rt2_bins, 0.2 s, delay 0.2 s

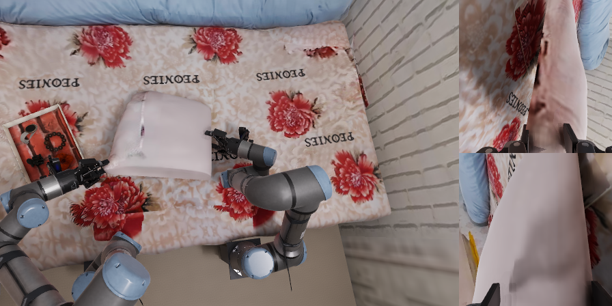R 549 -169 105, 45 80 -40, -38 -23 -89, 88. L 428 239 221, 40 -84 -37, 48 -14 86, 37. Camera 158 -12 1325, 25 -20 -95, -12 -98 17

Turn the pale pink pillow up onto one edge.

0 128 130 127 125 127 130 0 123 131 115 121 129 130 254
